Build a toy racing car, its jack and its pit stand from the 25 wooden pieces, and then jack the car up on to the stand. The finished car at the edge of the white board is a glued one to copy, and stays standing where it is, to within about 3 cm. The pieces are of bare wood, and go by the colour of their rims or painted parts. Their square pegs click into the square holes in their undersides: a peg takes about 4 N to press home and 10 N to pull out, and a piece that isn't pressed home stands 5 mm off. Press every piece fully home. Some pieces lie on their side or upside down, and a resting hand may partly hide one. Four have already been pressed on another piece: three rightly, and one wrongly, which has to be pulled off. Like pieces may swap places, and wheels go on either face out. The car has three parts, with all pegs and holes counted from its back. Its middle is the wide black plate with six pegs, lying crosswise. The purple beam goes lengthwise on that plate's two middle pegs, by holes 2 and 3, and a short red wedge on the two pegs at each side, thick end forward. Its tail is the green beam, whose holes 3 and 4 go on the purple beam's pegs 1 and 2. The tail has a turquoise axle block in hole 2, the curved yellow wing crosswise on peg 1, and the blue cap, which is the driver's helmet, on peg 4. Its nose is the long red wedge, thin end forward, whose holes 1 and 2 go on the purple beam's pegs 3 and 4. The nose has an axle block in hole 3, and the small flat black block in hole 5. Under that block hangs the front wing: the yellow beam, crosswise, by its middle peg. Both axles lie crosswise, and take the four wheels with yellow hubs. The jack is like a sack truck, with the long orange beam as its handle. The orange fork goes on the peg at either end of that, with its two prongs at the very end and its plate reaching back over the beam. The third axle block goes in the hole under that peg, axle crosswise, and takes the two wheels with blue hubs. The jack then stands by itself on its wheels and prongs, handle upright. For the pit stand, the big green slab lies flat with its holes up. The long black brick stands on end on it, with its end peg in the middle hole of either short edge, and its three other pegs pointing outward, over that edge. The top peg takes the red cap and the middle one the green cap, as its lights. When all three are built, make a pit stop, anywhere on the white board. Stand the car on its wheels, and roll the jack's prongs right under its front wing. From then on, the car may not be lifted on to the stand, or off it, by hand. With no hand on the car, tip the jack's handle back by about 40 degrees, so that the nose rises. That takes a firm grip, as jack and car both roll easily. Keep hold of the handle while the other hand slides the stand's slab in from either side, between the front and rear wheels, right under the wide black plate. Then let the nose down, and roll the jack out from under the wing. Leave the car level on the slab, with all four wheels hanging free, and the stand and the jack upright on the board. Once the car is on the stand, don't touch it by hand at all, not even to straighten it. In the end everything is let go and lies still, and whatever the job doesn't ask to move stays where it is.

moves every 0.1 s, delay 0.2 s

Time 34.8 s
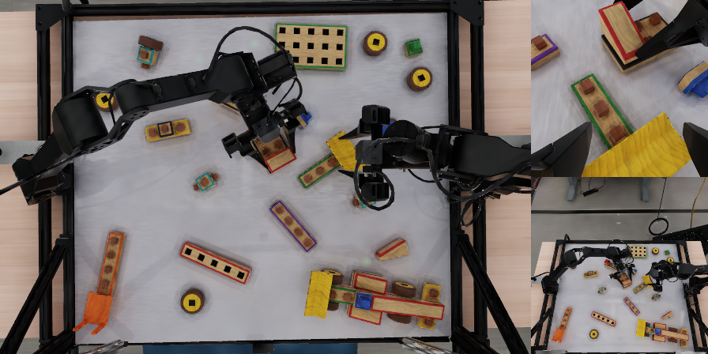C589 R538695263433574503500497600061 L509705262541551424588501548063

L499504500
L499503499
L499503499
L499502500
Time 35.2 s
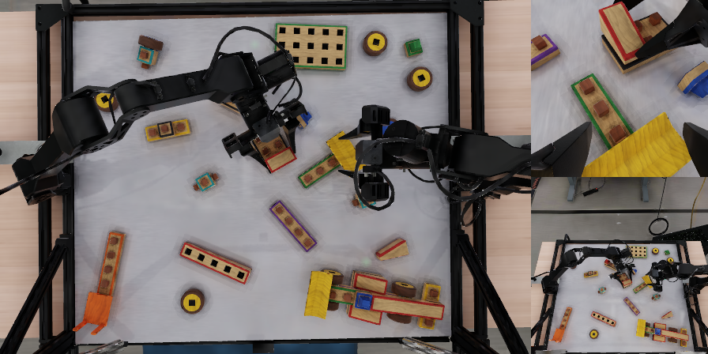C589 R538695263433574503500497600061 L509705262541551424587501548063

L499502500
L499502499
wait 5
L500496500
L499492500
L499494500
L501495500
L501496501
L501496500
L501496500
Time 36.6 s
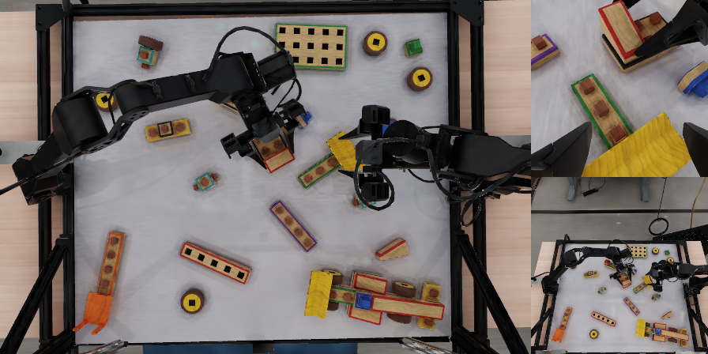C589 R538695263433574503500497600061 L508705262540552425587502549063

L501496500
L501497501
L501498501
L501499500
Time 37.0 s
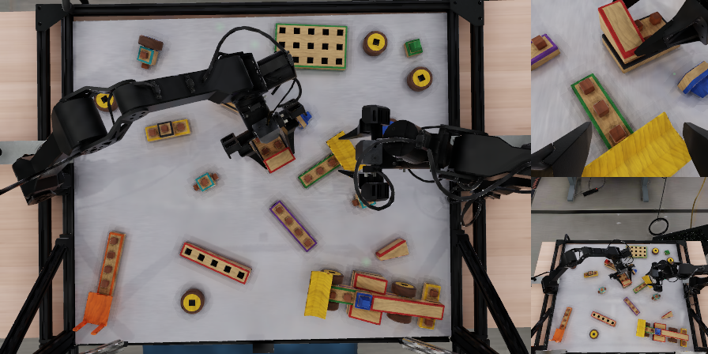C589 R538695263433574503500497600061 L508704262540552425587502548063

hold
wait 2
L499501501502501500490
L498501500503502500490
L499501501
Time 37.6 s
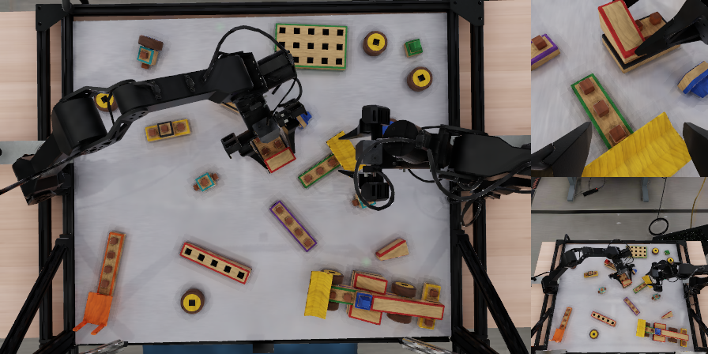C589 R538695263433574503500497600061 L508704262540552425588502548063

L500502500
L501502499
L502502499500502501490
L500502499500500501490
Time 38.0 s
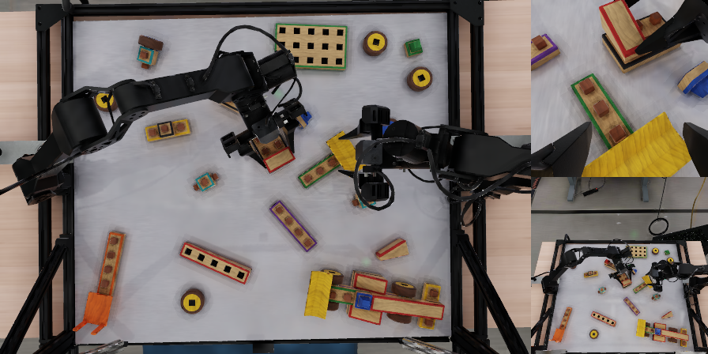C589 R538695263433574503500497600061 L508704262540554425588500547063

L498501499501498500490
L497502501
L498501502500498500490
L501500502500500500490
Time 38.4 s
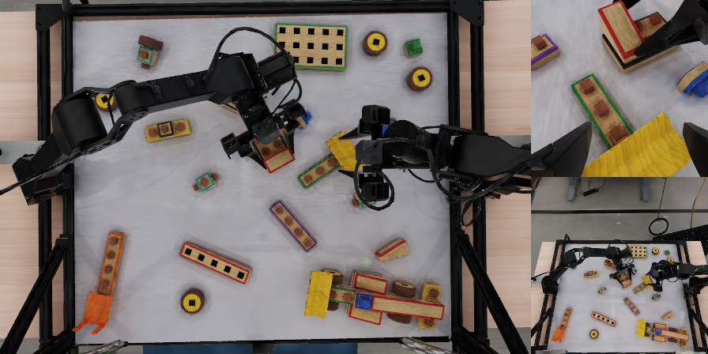C589 R538695263433574503500497600061 L508705262540554426588500548063

L503501502500502500490
L504500499500503500490
L501501496500503500490
L499501496
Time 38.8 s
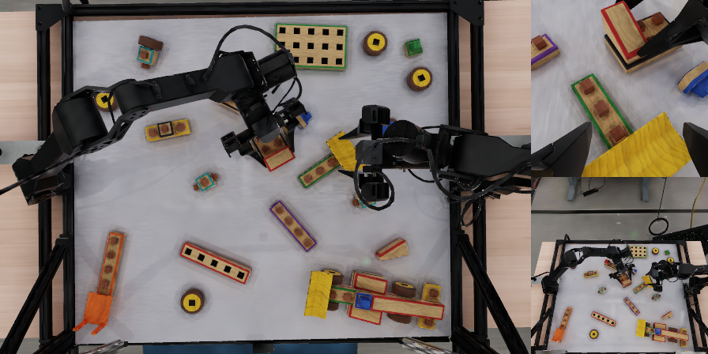C589 R538695263433574503500497600061 L508705263539554425588500547063

L497502497
L498502501
L500500503500498500490
L501500502
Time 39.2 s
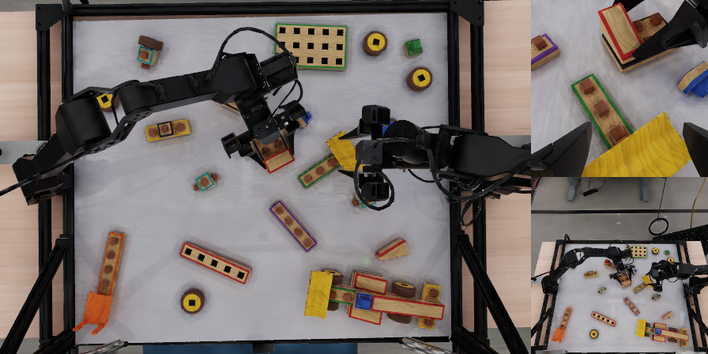C589 R538695263433574503500497600061 L508706262538554425589501546063

L500502500
hold
hold
hold
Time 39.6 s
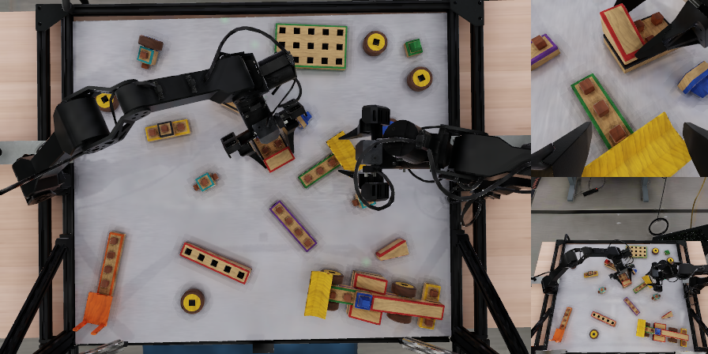C589 R538695263433574503500497600061 L508706262540554426588501547063

hold
L500504500
L500507500
L499511500502500501490
L498514500504500502490
L497511500499500500490
L498507500494501498490
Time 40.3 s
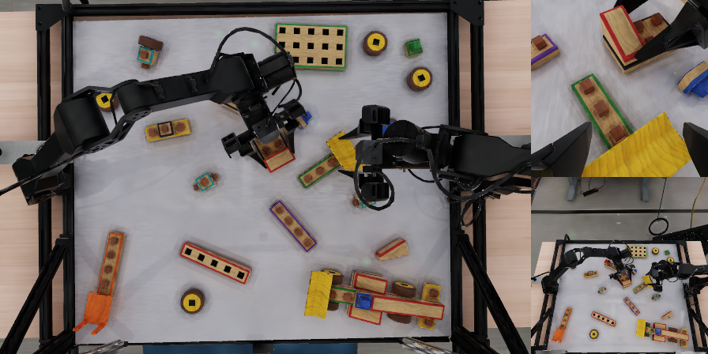C589 R538695263433574503500497600061 L508707262540554426588499547063

L498507500497500500490
L498506500503500503490
L499501499504500503490
L501496500
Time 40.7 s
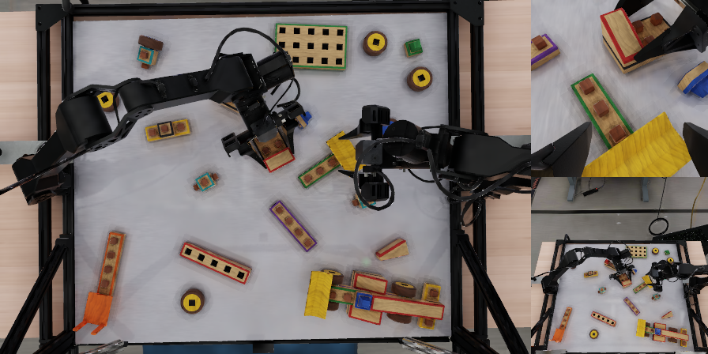C589 R538695263433574503500497600061 L508707262541550424588499547063

L500498500
hold
hold
hold
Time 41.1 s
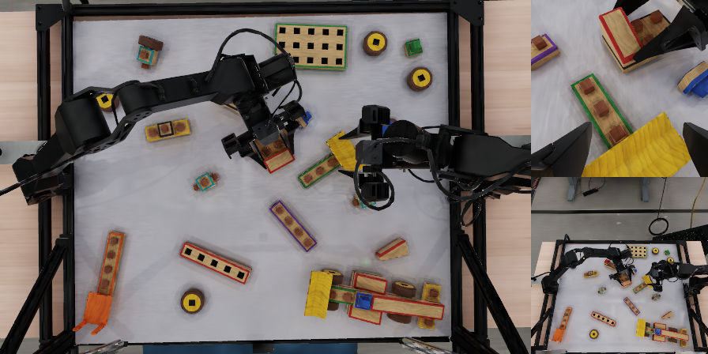C589 R538695263433574503500497600061 L508707262539554425588500547063

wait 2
L499507501502500502490
L497513500505500503490
L497509501499500499490
L498506501491500496490
L499506499500500501490
L499505499512500507490
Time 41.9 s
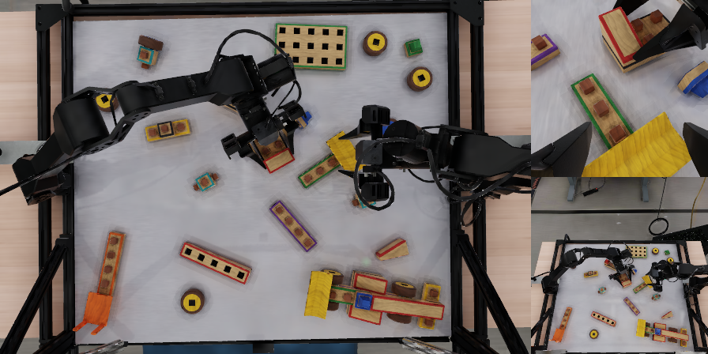C589 R538695263433574503500497600061 L508707262541549423588499547063

L499506500503500502490
L498506502487500494490
L497506501492500498490
L499505499505500504490
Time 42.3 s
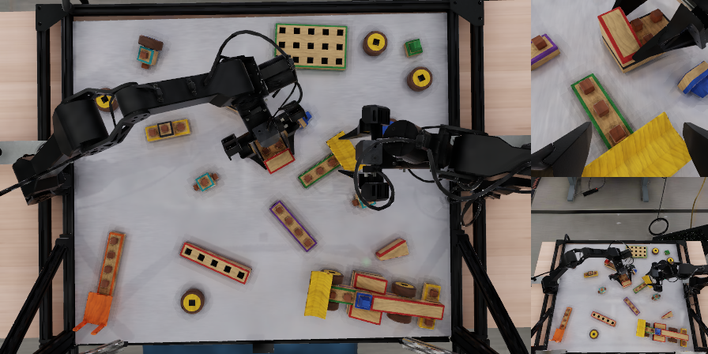C589 R538695263433574503500497600061 L508707262542547423588499547064

L501499499508500504490
L501493499503500502490
L501496500
hold
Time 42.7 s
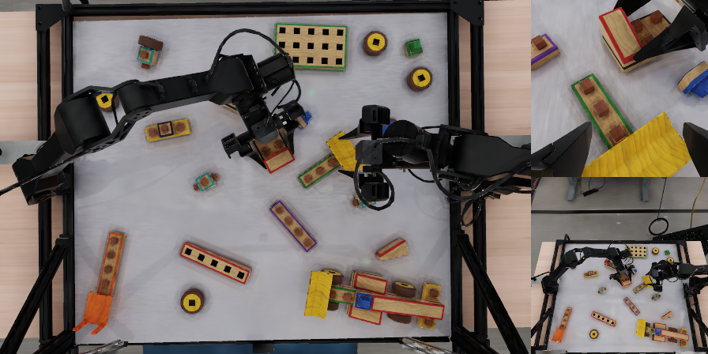C589 R538695263433574503500497600061 L508707262540553425588499547063

hold
hold
L500500500500500500515
L500500500500500500515
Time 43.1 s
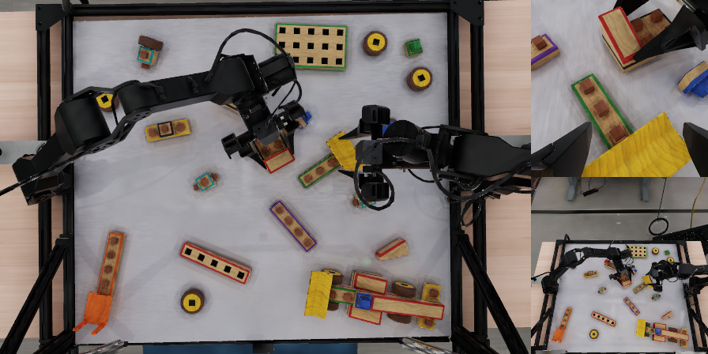C589 R538695263433574503500497600061 L508707262539554425588500547063

L497495506500500500514
L494490512
L490485520
L488483523500500501500
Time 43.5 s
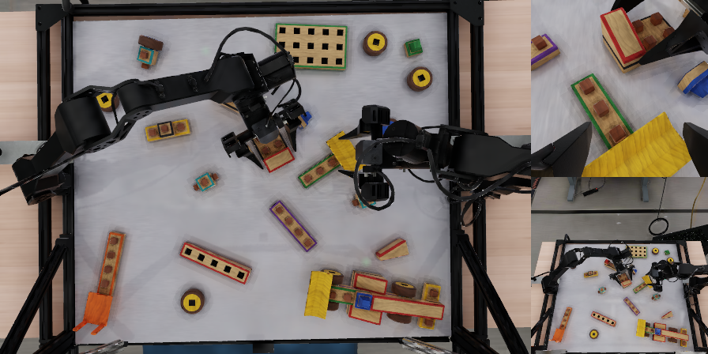C589 R538695263433574503500497600061 L506706264539554426588501547077

L478481529506496512500
L468480534512492522500
L457482535519487530500
L451483534521485533500
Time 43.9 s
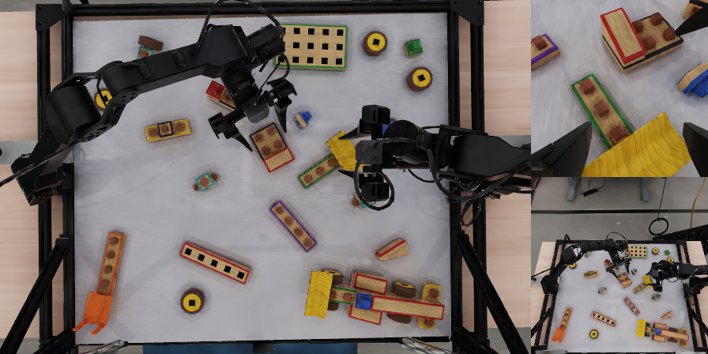C589 R538695263433574503500497600061 L498699276533565432585510552078

L451486535524483534474
L454487536524482532474
L475496534521485524484
L495505531516489517500
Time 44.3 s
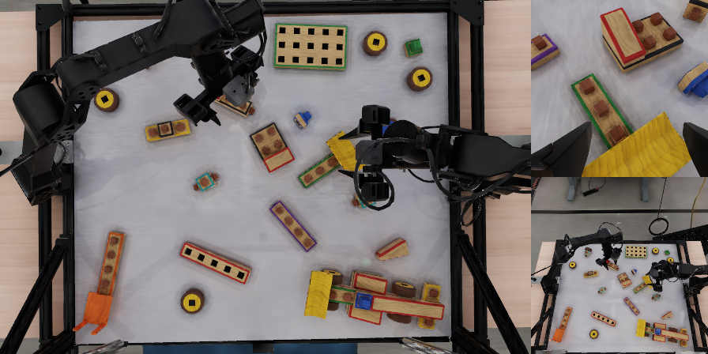C589 R538695263433574503500497600061 L478693290508592462561525575054

L508510519509495509500
L512510509503498504500
L508505503
L503501501
